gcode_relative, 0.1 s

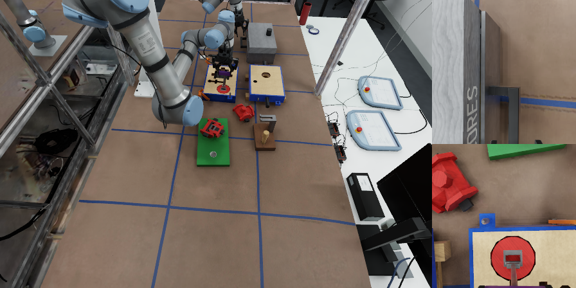R 409 -76 163, 0 0 -100, -100 6 0, 65. L 503 420 116, 24 0 -97, -97 -2 -24, 42. Camera 421 -1147 986, -3 58 -82, 100 6 1

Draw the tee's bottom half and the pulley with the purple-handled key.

T1 G91 G1 X-0.2 Y-0.9 Z-0.9 A0.0 B0.0 C0.0 S24.1
T2 G91 G1 X0.0 Y0.0 Z0.0 A0.0 B0.0 C0.0 S41.6
